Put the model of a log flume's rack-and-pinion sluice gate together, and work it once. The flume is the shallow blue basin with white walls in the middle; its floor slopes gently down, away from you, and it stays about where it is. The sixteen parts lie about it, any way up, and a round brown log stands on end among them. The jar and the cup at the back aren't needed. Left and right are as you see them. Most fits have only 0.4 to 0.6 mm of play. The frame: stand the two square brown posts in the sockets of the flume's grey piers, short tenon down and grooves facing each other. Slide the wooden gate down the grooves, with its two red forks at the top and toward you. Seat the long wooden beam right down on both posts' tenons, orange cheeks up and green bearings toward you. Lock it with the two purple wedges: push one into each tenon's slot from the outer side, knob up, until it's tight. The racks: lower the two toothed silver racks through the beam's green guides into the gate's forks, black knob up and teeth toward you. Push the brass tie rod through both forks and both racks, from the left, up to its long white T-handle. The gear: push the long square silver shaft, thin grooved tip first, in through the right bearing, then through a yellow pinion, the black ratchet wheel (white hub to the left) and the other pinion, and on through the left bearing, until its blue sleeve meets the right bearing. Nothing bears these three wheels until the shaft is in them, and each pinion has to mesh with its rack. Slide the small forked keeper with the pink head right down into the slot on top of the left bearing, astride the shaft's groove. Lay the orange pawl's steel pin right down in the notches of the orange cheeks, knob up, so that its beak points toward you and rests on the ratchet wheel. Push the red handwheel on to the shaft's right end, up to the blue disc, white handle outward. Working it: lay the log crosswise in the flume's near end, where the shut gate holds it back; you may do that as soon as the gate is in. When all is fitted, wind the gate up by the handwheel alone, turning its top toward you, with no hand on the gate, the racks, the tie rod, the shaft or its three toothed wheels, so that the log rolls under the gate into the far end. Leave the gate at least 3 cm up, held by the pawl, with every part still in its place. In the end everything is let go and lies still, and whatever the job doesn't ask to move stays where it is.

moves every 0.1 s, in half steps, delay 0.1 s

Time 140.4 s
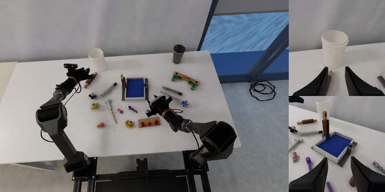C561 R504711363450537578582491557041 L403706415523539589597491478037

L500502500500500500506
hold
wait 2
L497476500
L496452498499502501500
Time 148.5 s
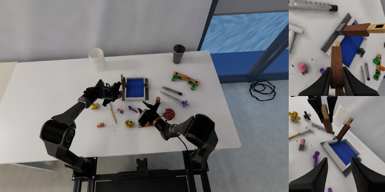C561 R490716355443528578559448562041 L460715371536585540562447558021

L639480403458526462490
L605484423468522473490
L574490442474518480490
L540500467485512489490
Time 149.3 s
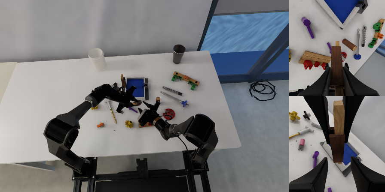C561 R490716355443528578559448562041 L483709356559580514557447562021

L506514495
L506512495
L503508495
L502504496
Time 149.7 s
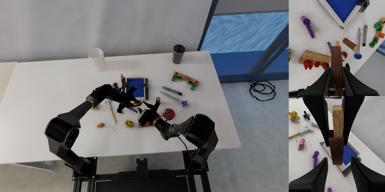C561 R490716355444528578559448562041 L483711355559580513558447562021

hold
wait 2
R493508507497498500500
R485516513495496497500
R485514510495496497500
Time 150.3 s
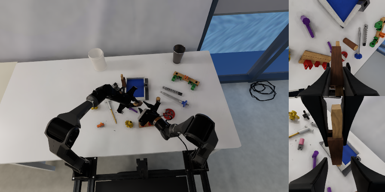C561 R490717356444529578559448561041 L483711355559580513558447562021

R478512511
R477508513
R478506514
R478506514
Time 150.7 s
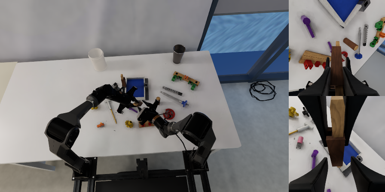C561 R489719359444531577558448563041 L483711355559580513558447562021

R483504507
R483504507
R481504509
R481504512
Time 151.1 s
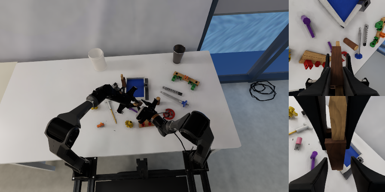C561 R487720360444531577558448563041 L483711355559580513558447562021

R483502507
R487502503
R489500499
R489500499
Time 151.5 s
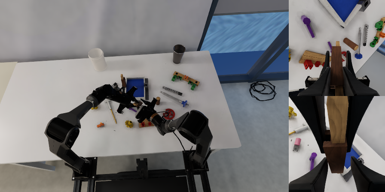C561 R487720362444531577558448563041 L483711355559580513558447562021

R489500499
R489500499
R492500500500498503460
R494500500501498501460
R497500500501500501474
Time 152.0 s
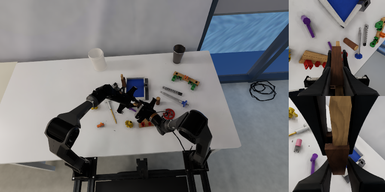C561 R485721361443531576557448564024 L483711355559580513558447562022

R499498501501500501479
R499496501501500501479
R500496500501500501479
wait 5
L499500501501500501514
L500500500501500501510
L500500500500500500507
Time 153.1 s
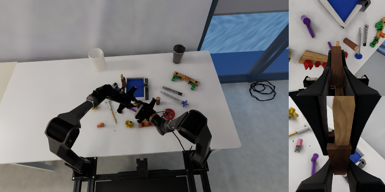C561 R485721361443531576557449564022 L483711355559580513558447562027

hold
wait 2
L489486499
L478472496
L471458494
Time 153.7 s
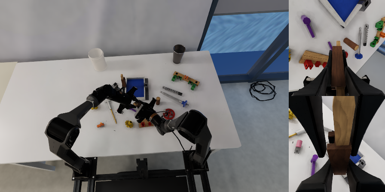C561 R485720361443530576558449563022 L483710354559580512559448562031

L468448494
L469442501503502497500
L467440505507508496500
L475462523519520491500
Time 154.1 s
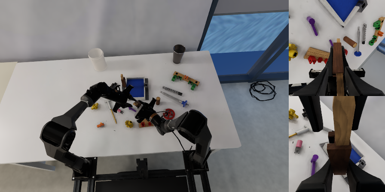C561 R485720361443530576558449563022 L478704354559580511559448562031

L482484537531530486500
L489504550541534483500
L491520559544534483500
L485534567546530486500
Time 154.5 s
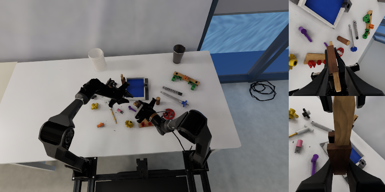C561 R485720361443530576558449564022 L475701359566574513563435542031

L479540572549526489500
L470540575553520490500
L466542576556516493500
R504474507500504500490 L459542574554512498500
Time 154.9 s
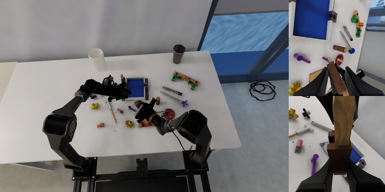C561 R485720361443530576558449564022 L471707369574564520563424513031

R506448513499506499490 L453544571552508502500
R515436562495528507490 L460534554538504504500
R525436609491550516490 L469526538527502503500
R533454634484564525490 L483514523514500501500
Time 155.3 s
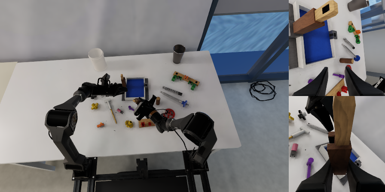C561 R486714366448531579562450560022 L465713379575558532564423490031

R542474634480570529490 L491508511508498500500
R541504621474566531490 L495506507
R540520611473564532490 L496506504
R531534601469560538490 L496504504
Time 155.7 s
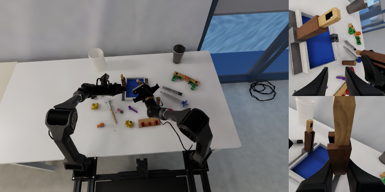C561 R492709388476534591588467535022 L464715380575557534564424486031

R524542594466556541490 L496504504
R515564577469548541490 L497502503
R507582566471540539490 L497502503
R502580538481524527490
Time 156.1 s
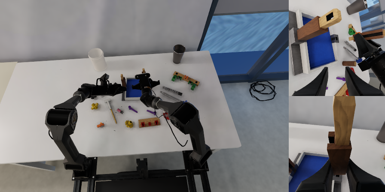C561 R496717404497547588600493507022 L464715381575557535564424486031

R498568518491512516490
R494538505497504508490
R493516504
R493502504
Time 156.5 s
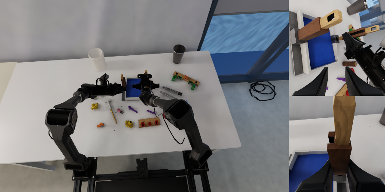C561 R497726405499551586600501500022 L463715381574557535564424487031

R494500502
R494500502
R494502502
R494502502
R494500502
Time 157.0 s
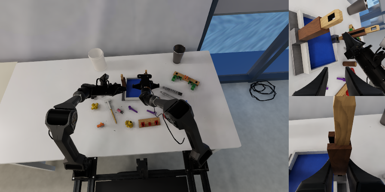C561 R496726406499551586600500501022 L463715381574557535564424487031

R497500503
hold
hold
hold
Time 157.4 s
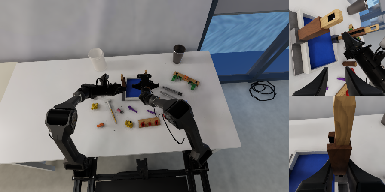C561 R496726406499551586600500501022 L463715381574557535564424487031

hold
R499502499
R499506499
R499510499
R499512499501500499490
R499512499
R500512497
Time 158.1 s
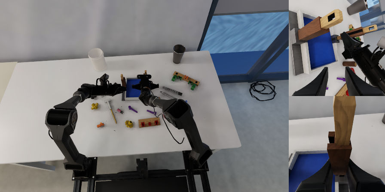C561 R495728406498551586600501502022 L463715381574557535564424487031

R500512497502500496490
R502516496
R502516496
R503516495
